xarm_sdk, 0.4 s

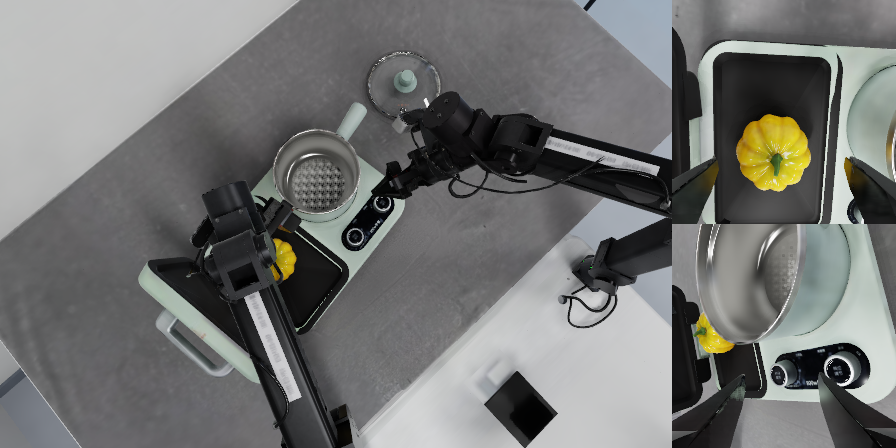R 387 -72 163, 30 62 -72, -9 -74 -67, 50. L 449 158 168, 20 -3 -98, 22 -97 8, 87. Camera 303 122 909, 12 -12 -99, -66 -75 0
right.set_servo_cartesian([386.9, -71.9, 162.6, -137.3, -9.8, -15.7])
right.set_gripper_position(482)
left.set_servo_cartesian([449.3, 157.8, 167.7, 175.4, -10.9, 13.5])
left.set_gripper_position(843)

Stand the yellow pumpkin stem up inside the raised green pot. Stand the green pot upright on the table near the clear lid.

right.set_servo_cartesian([425.0, -94.2, 159.8, -129.5, -0.1, -31.8])
right.set_gripper_position(486)
left.set_servo_cartesian([449.4, 157.8, 167.7, 175.5, -10.8, 13.5])
left.set_gripper_position(850)
